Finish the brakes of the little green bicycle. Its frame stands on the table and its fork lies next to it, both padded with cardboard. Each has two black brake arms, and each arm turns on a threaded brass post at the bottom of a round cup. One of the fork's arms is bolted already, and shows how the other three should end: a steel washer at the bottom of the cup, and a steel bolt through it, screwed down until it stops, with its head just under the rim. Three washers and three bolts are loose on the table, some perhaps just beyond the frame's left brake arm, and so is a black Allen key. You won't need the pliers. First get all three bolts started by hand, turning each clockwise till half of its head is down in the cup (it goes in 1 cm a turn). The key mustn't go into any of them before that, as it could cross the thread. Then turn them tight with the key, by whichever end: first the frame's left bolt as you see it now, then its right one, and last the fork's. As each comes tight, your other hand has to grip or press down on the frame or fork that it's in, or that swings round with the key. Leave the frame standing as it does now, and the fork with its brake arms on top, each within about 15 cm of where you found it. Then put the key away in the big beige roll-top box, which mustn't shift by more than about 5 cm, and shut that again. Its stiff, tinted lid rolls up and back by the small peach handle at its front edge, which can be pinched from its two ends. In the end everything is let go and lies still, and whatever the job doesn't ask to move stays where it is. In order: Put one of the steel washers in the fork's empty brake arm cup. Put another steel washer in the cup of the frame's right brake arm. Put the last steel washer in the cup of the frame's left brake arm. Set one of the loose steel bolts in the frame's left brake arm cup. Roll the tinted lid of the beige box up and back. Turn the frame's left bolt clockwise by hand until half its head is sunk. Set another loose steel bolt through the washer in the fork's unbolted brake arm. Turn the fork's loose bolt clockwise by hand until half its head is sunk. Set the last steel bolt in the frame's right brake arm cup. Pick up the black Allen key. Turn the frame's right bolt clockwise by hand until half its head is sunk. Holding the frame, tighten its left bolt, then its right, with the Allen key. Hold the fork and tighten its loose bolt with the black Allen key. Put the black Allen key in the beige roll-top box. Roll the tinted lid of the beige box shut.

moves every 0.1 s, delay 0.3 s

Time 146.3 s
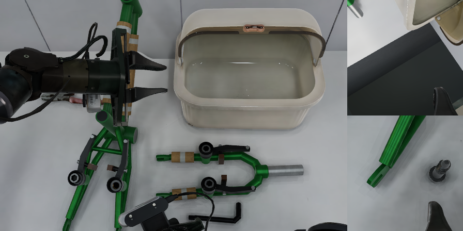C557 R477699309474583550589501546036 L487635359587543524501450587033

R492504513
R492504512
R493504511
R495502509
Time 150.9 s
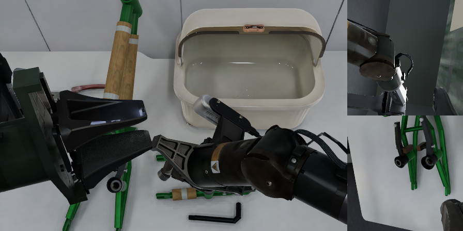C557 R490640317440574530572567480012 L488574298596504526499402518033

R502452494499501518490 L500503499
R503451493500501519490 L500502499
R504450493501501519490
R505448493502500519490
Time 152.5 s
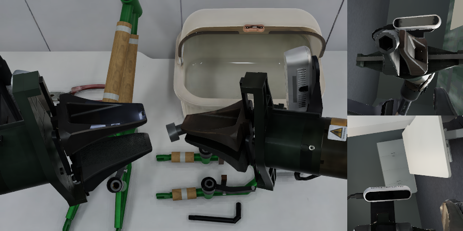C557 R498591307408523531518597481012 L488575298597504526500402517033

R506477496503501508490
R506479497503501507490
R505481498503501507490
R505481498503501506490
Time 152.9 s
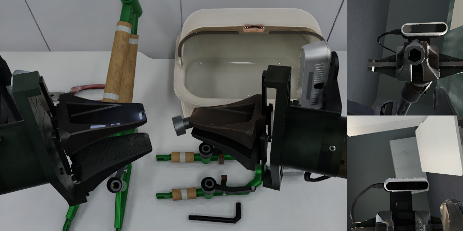C557 R500585305406516532511598483012 L488575298597504526500402517033

R505482498503501506490
R505483498503501506490
R504484498503501505490
R503487499502500504490
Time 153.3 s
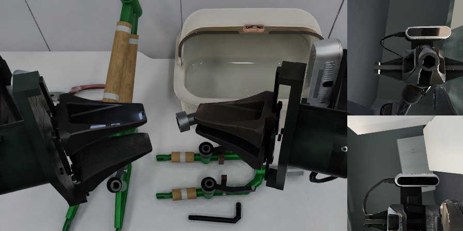C557 R501582304406511532507599485012 L488575298597504526500402517033

R502490500502501503490
R502490500502501503490
R501490500502501503490
R502490501502501503490
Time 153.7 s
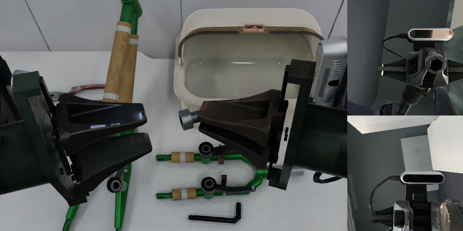C557 R501580303406509532505599486012 L488575298597504526500402517033

R502491501501501503490
R501493501
R501496501
R500498501
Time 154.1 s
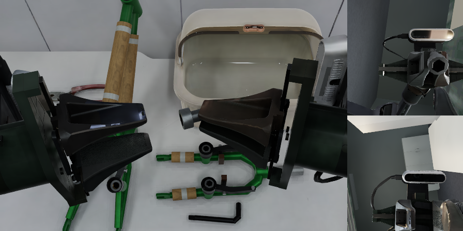C557 R501579303406508532504599486012 L488575298597504526500402517033

hold
hold
hold
hold
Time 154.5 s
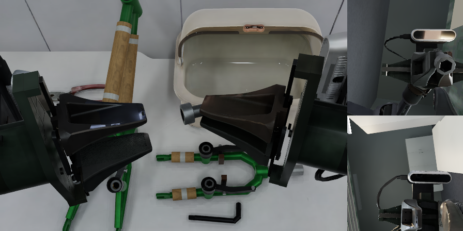C557 R502577303406506533502599487012 L488575298597504526500402517033

L508502505
L515504509
L518505513
L516505514500498499500
L515504513
L513503511
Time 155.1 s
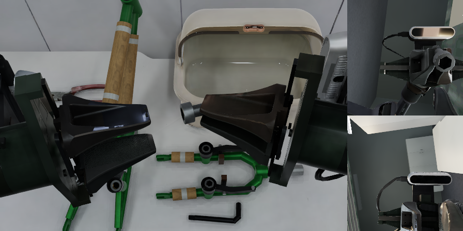C557 R502577303406506533502599487012 L489574297597503525499401516033

L512504510
L511502507
L511501507
L511500507
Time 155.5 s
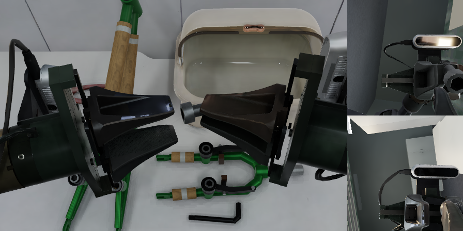C557 R502577303406506533502599487012 L494576301596503526499401517033

L510499506
L507498505
L505498504
L503498504
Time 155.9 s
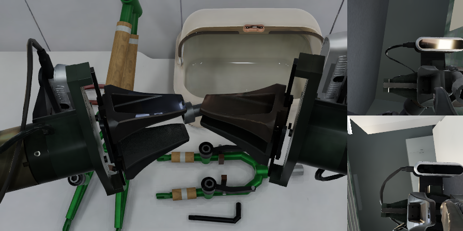C557 R502577303406506533502599487012 L497577302596504526499402518033

L503498504
L503498504
L503498504
L502499503501500500466
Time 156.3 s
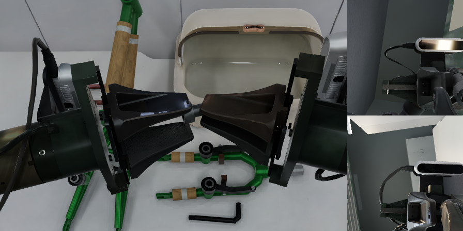C557 R502577303406506533502599487012 L498577302596503526498402518033

L501500501501500500466
L501500500500500501481
L501500500500500501481
L501500500500500500481
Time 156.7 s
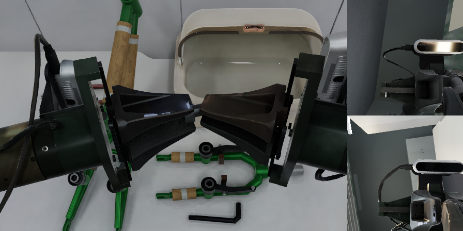C557 R502577303406506533502599487012 L498577303596503527498402518020

L500501500
L500502500
hold
hold
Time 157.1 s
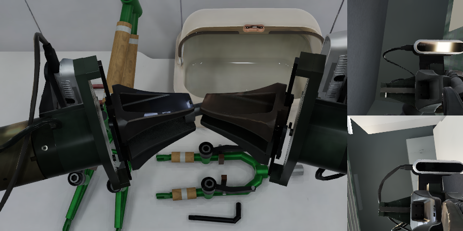C557 R502577303406505533501599487012 L498576303596503527499401517019

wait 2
R500501500500500500523 L500501500
R499500500500500500523 L500500500
R499500500500500500517
hold
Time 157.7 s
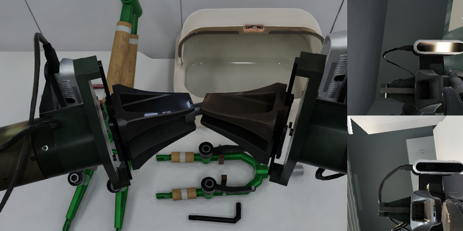C557 R502577303406505533501599487014 L498576303596503527498401517019

R514501496
R528501492
R539501486
R528499486
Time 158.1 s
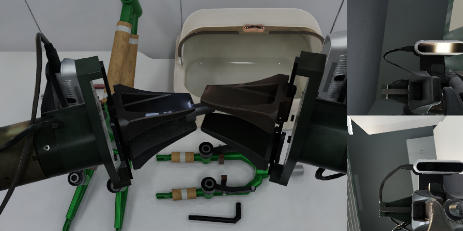C557 R502577304406506533501599487033 L499577303596503527499401517019

R512513496503496493500
R500527508505496486500
R498526511505497486500
R495531515506497484500
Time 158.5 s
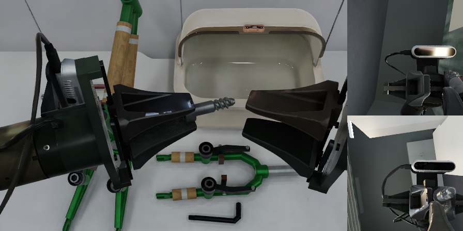C557 R512577301406506534501599487033 L499577303596503527498402518019

R493534518506496483500
R492533517506495484500
R491536516507494484500
R490539515507493483500
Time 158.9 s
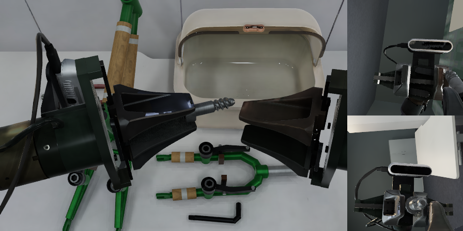C557 R512586305407518532516598491033 L499577303596503527499402518019

R491532511507493485500
R491535512507492484500 L486505501499499502490
R491537512508491483500 L473512503498499503490
R493531510507492485500 L472513502498499504490
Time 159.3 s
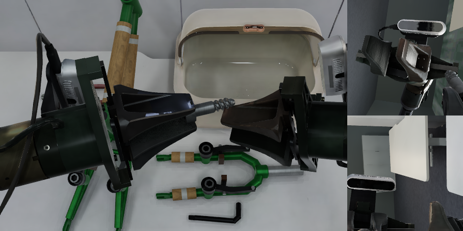C557 R509598311410533529533594497033 L499577303596504527499402518019

R494531509507492486500 L484525503495500507490
R494531508507492486500 L495534507492499510490
R494530508507491486500 L499540510490497511490
R495531509508491486500 L500545513489496513490
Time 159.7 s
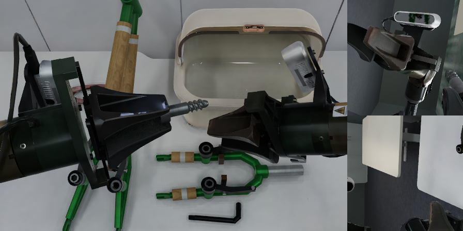C557 R507610315415546524549587505033 L492580304596508528502402519019

R495531509508490486500 L500549515489496514490
R495530508508490487500 L500548515490496514490
R496530507508490487500 L498548514490495514490
R496531507508489487500 L497548513490495514490
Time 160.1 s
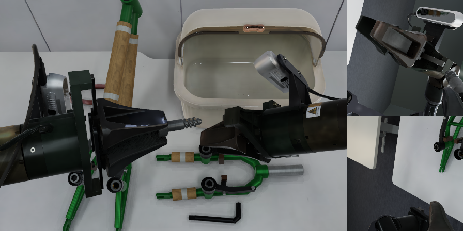C557 R505621317421559518562577516033 L491592307593524528516406529019

R497529506507489488500 L496546513491495513490
R497529506507489488495 L494547512491495514490
R497530505507488488495 L493548511492494514490
R497528505507488488500 L492546510492494514490
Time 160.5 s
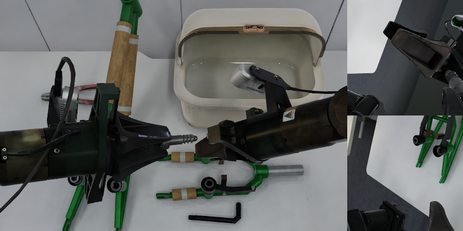C557 R504631319428568514569568526033 L490605310588539528527412538019

R498528505507488488500 L490546510493494514490
R498528505508487488500 L488546510493494515490
R498526504507488489500 L488544509494494514490
R499527504507487489500 L487544509494494515490
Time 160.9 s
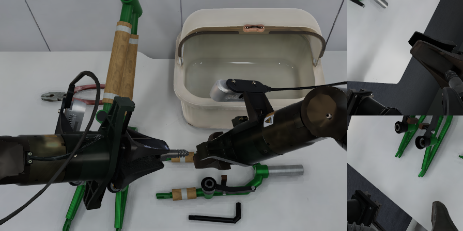C557 R503641320436576509573557538029 L488619312579555528539421547019

R499528504507486489500 L485544508495494516490
R499525504507487489500 L485541508495495515490
R499526503506486489500 L483542507496495516490
R500526503506486489500 L481543507497495516490
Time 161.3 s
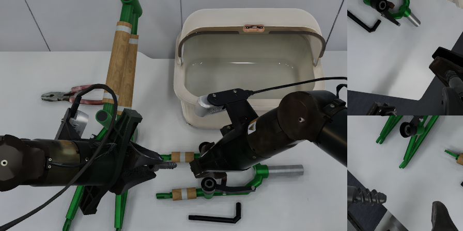C557 R503650320445583506573545550029 L484632315567569528549431554019

R500524503506487490500 L482539506498495515490
R500525502506486490500 L479539507498495516490
R500526502506484490500 L477539507499495517490
R500523503505486491500 L479535506499495515490
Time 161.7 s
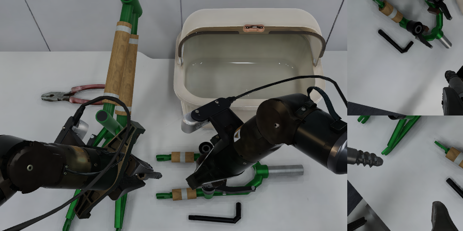C557 R503659321455589502570534563029 L478645317552581527557444559019

R501523503506485490500 L478535506500496516490
R501525502506484490500 L476536508501496518490
R500521502505485491500 L479531506502497515490
R501523502505484491500 L477531507503498517490
